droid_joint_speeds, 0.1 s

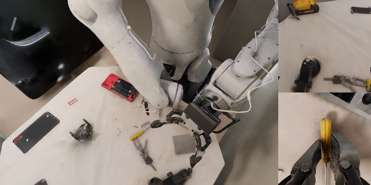R joints -8 -117 -48 -63 -115 -47 -49, 136 93 20, -43 -20 -88, -42 91 0, 11. L joints 126 -79 -93 -135 79 -3 -15, 358 246 239, 95 -14 -27, -15 -99 0, 120. Camera 500 274 717, -39 -34 -86, -65 76 -1

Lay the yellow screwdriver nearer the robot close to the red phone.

[0.26, 0.18, 0.39, -0.40, -0.13, -0.31, -0.04, 1.00, 0.00, 0.00, 0.00, 0.00, 0.00, 0.00, 0.00, 0.00]
